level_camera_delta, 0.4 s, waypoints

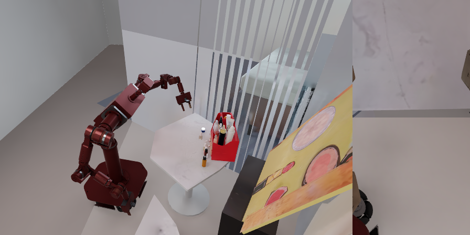R -359 1647 1106, 15 99 -2, -22 1 -98, 74. L 101 1155 1842, 30 87 -39, -79 0 -61, 74. Base. Camera 1321, 0 56 83, 100 0 0

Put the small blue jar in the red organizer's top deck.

R500500500500500500500 L500500500500500500501 B519493490
